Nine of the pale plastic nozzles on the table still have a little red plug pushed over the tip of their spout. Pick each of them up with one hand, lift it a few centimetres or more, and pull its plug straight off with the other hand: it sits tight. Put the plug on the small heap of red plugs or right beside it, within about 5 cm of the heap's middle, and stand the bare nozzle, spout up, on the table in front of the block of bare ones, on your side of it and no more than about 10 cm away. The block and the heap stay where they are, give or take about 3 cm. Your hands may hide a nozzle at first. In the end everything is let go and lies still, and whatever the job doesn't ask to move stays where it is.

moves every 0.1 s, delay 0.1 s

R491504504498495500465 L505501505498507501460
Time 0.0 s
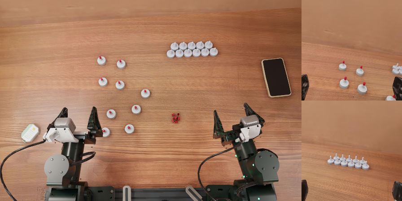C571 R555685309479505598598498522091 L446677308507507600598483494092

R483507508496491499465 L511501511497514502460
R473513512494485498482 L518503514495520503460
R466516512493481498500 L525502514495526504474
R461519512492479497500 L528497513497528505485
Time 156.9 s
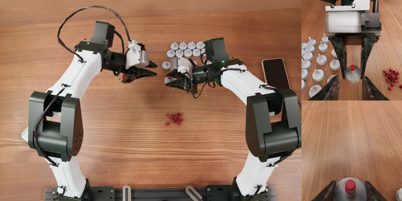C571 R510707342414550507508500600032 L501687340591542496493505400026

R495499496499498504490 L501521498493499500500
R496499494497498504490 L500519498492499501500
R497498494498498504490 L500516498493500501500
R497497494498498504490 L500516499494500501500
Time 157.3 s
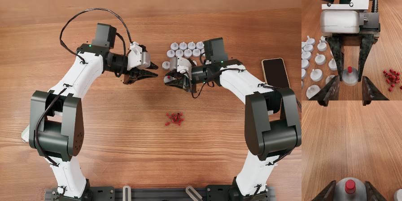C571 R509708343414550507508500600032 L502688340591542496493504400026

R497497494498498504490 L499516499494500501500
R497497494498498504490 L499515500494500500500
R497497494498498504490 L499515500495500500500
R497497494498498504490 L499515500495500500500
R497498495498498503490 L499515500495500500500
R498499496 L499515500495500500500
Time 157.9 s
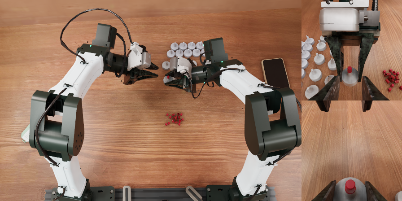C571 R509707342413548506507500600032 L502688339591542495493504400026

R499500497 L499515500495500500500
R499500497 L499515500495500500500
R499500497 L499515500495500500500
R499501498 L499512500495500500500
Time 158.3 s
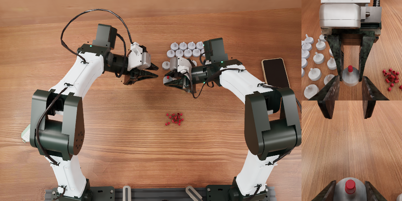C571 R509707342412547506507501600032 L502691340590542494493501400026

R500501498 L499505499
R500500498
R500500498
R500500498
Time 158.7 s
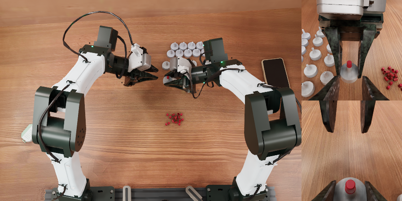C571 R509707342412547506507501600032 L502693339590543493493499400026

R500500498
R500500498
hold
hold
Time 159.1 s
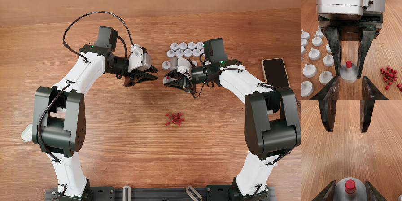C571 R509707342412547505507502600032 L502692339590542493493498400026

hold
hold
hold
L509504502501499500500
L515508502
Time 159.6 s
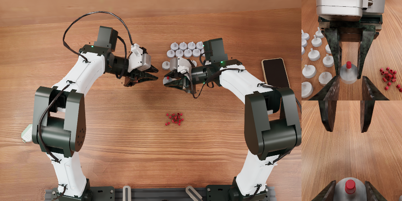C571 R509707341412547505506502600032 L503692341591541495493503400026

L514510498498498501500
L513514493494497502500
L510514496494497503500
L509513496494496503500
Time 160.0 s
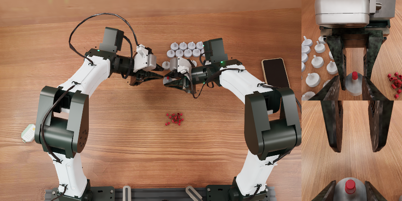C571 R509707341412547505506502600032 L507694340591540495493503400026

L508513498496496503500
L505514497495496504500
L504513497496497504500
L504512498497497503500
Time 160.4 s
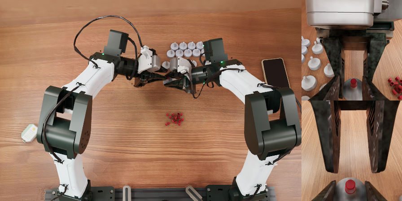C571 R509707341412547505506502600032 L510695340592540495494502400026

L505514498497497503500
L504514497496497504500
L502513497496497504500
L500512498497497504500
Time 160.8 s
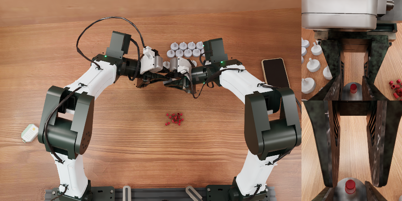C571 R509707341412547505506502600032 L511696340592540495495501400026

L499512499498497503500
L499511499498498503500
L499510498498498503500
L499510498498498503500
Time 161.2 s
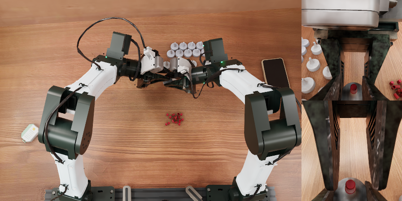C571 R509707341412547505506502600032 L511696340592540496495501400026

L499510498498498503500
L499510498498498503500
L499510498498498503500
L499510498498498503500
L500507499498498503500
L500505500
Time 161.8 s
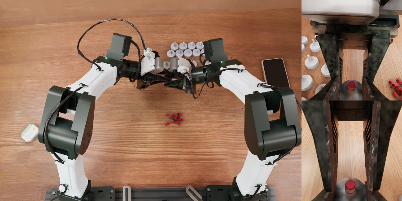C571 R509707341412547505506502600032 L511698339591541496496499400026

L500502501
hold
hold
L500501500500500501474
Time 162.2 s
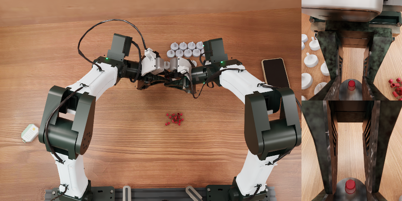C571 R509707341412547505506502600032 L511698339591542496497499400026

L500501500500500501474
L500501501500500500493
L499501501501500500494
L500501501501500500494
hold
R502505499 L497489501
R504511499 L495478501
R507517499 L493463502
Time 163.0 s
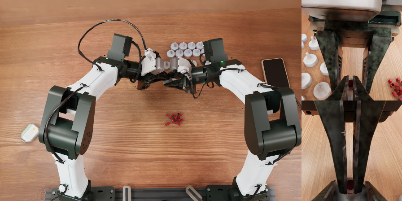C571 R508707341412547504506502600032 L511698339590543495497496400007

R509522501 L493449503504500499494
R512524502 L493434506507501497494
R517527503501503495490 L492421507510501494494
R519531505500505492490 L494426508512501492494
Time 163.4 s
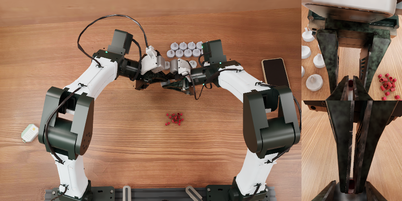C571 R507707339408540500501501600032 L509693337587549492497488401007

R520534506499507489490 L495432509514501490494
R525520507499508492490 L492454495511501493494
R531507508500508495490 L490474479507502496494
R539503509500511496490 L491491471505502498494
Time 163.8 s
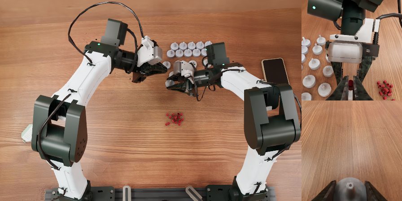C571 R513712341411545505507503600032 L508684337589546495497494400007

R544499510501513497490 L494501472506502499494
R543496508502513497490 L499511476505502500494
R543492510503513497490 L502517478504502501494
R543495510503513497490 L504519479505501502494
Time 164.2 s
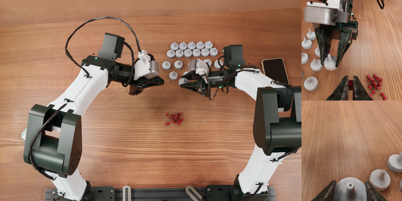C571 R526712344412545516520505598032 L506691328588547494496495400007

R543498510503513497490 L505519478504501502494
R543502508502513497490 L505519479503501503494
R543502509502513497490 L504519480503500503494
R543502509503513497490 L505520482503500503494
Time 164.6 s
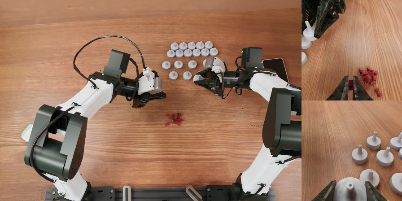C571 R541714347416545529534505594032 L508703320586550493494497400007

R543502509503513496490 L505522481502500503494
R541506509501514497490 L506523485502500503494
R539510511501514497490 L507527487501500504494
R527520513499514497490 L508529491500499504494
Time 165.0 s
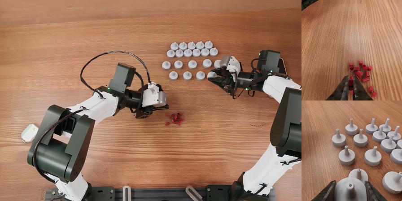C571 R553714352421544542546497589032 L511711315585552494492501400007

R515530514496514498490 L508532493498499504494
R505536512492511500490 L506527496498499503494
R499538510489508501490 L505522498
R495529510491505500490 L503512500499499501514
